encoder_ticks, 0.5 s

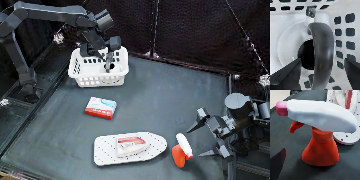R joints 15 12 13 -37 -23 -14, -80 -275 111, -44 73 -53, 86 51 -2, 86. L joints 26 96 77 -52 -5 -69, 233 164 136, 27 -21 -94, 23 -93 28, 49. Camera -405 -153 745, 61 17 -78, 27 -96 0
2217,2181,2201,1628,1788,1891,86,2347,3137,2921,1458,1988,1269,49

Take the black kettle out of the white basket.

2220,2190,2202,1628,1793,1894,86,2349,3156,2897,1501,1988,1271,8
